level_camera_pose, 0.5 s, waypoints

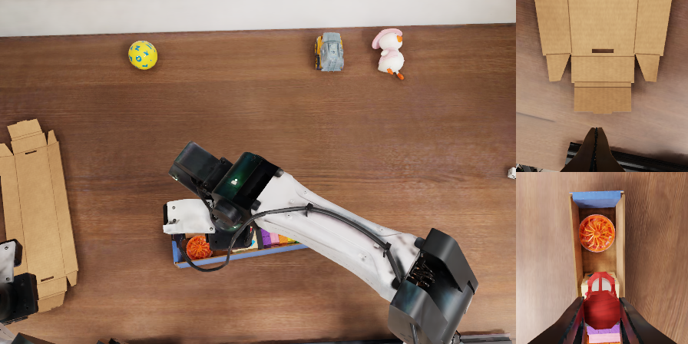R -67 754 190, -24 97 -1, -13 -3 99, 26. L -404 805 73, -4 99 10, 96 1 29, 0. Camera 896, 0 93 37, 100 0 0
R483688298476597499487497599026 L399701268496599510596501529000

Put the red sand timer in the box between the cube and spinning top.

R482694297476597497484499599020
